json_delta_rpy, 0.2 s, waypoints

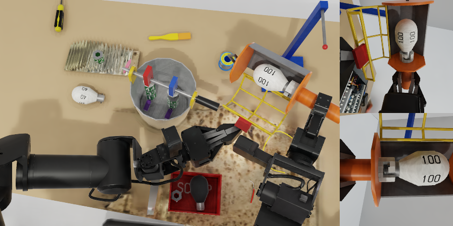R 412 -283 360, 94 -35 -3, 9 17 98, 30. L 367 -129 249, 47 -88 6, -87 -45 18, 0. Camera 159 1 1087, 27 3 -96, 10 -99 0

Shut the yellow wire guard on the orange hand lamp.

{"right": {"position": {"x": 0.0, "y": 0.1, "z": -0.2}, "rotation": {"roll": 0.0, "pitch": 0.1, "yaw": 0.0}, "grip": 0.00}, "left": {"position": {"x": 1.8, "y": 7.8, "z": 39.2}, "rotation": {"roll": 0.6, "pitch": 1.5, "yaw": -0.5}}}
